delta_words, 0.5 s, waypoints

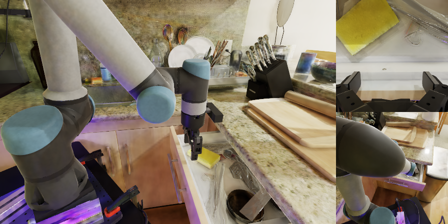R 79 385 460, 0 100 0, 15 0 -99, 85. Camera 513, 0 46 89, 100 0 0

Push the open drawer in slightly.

R left 44 down 26 near 7 tipaway 0
